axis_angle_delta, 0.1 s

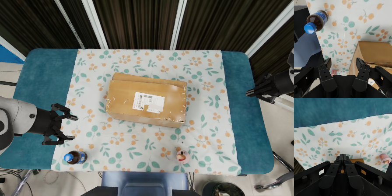R 520 -426 244, 5 37 -93, -99 14 0, 1. L 351 272 255, 1 -44 -90, 100 2 0, 59. Camera 256 -13 839, 36 2 -93, 4 -100 -1

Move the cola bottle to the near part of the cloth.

right position: 0.0 0.0 0.0; gripper: 0.0
left position: -2.1 1.4 -0.2; rotation: 0.98 0.19 0.00 1.6; gripper: 6.0
